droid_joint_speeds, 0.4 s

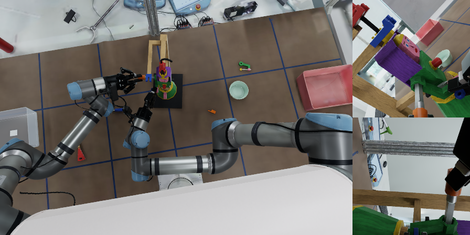R joints 12 -13 61 -160 26 63, 510 48 281, 85 -52 -4, 5 -1 100, 18. L joints -52 -126 -75 -190 -125 23, 567 109 335, 17 -92 -35, -68 15 -72, 20. Camera 155 -8 1347, 18 -3 -98, -18 -98 -1

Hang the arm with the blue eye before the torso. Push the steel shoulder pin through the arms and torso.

[0.00, 0.00, 0.00, 0.00, 0.00, 0.00, 1.00, 0.01, -0.01, 0.00, 0.02, 0.01, 0.01, 1.00]
